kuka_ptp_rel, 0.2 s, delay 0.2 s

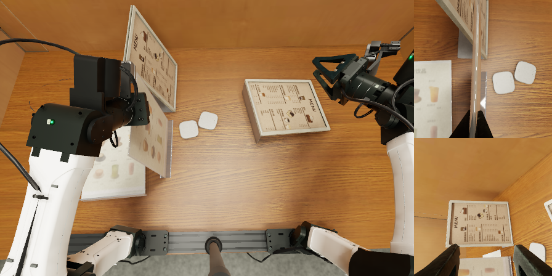R joints -17 80 76 -28 -51 45, 396 -237 347, 74 59 -33, -4 -45 -89, 44. L joints -11 79 90 -67 -2 -12, 328 194 303, 57 -8 -82, 0 -100 9, 3. Camera 67 29 793, 34 0 -94, -1 -100 0

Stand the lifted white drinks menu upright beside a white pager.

R: PTP_REL {A1 -0.09, A2 -0.05, A3 0.00, A4 -0.07, A5 -0.06, A6 -0.07}
R: GRIP(44.9)
L: PTP_REL {A1 -0.01, A2 -0.16, A3 -0.43, A4 0.22, A5 -0.05, A6 0.03}
L: GRIP(0.0)
